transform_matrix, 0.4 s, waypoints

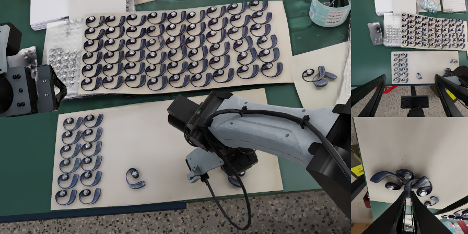R 216 -33 30, 8 -18 -98, 93 37 1, 14. L 271 292 311, 47 -2 -88, -1 -100 2, 98. Camera 7 -22 732, 41 16 -90, -4 -98 -20
right matrix: -0.365 0.928 0.080 0.216 0.911 0.374 -0.176 -0.033 -0.194 0.009 -0.981 0.030; gripper: 0.014
left matrix: 0.884 -0.007 0.467 0.271 0.002 -1.000 -0.018 0.292 0.467 0.017 -0.884 0.311; gripper: 0.098

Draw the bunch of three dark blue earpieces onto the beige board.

right matrix: -0.354 0.929 0.103 0.220 0.917 0.367 -0.157 -0.030 -0.184 0.038 -0.982 0.031; gripper: 0.010
left matrix: 0.884 -0.007 0.467 0.270 0.002 -1.000 -0.018 0.292 0.467 0.017 -0.884 0.311
